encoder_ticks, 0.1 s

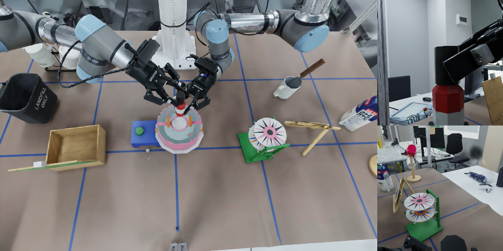R joints 37 -54 97 -30 102 23, 529 11 329, 41 77 -48, 87 -48 -2, 50. L joints -21 -129 -102 19 55 -197, 525 19 251, 78 -63 -3, -63 -78 -2, 37. Camera 852 -1 823, -41 6 -91, 6 100 4
2475,1428,3146,1701,3204,2309,50,1807,583,884,2265,2669,-195,37

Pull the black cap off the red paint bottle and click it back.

2477,1430,3149,1695,3206,2308,9,1807,583,884,2265,2669,-195,0
